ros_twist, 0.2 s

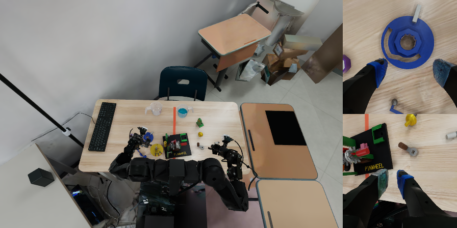R 215 -237 210, 57 33 -75, 0 -91 -41, 10. L 313 214 51, 50 -21 -84, -39 -92 0, 57. Camera -172 31 1268, 50 0 -87, 3 -100 2

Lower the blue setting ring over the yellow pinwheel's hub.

right_twist: {linear: {x: 0.000, y: 0.000, z: 0.000}, angular: {x: 0.00, y: 0.00, z: 0.00}}
right_gripper: {position: 0.010}
left_twist: {linear: {x: 0.017, y: -0.007, z: -0.020}, angular: {x: 0.00, y: -0.01, z: 0.00}}
left_gripper: {position: 0.058}
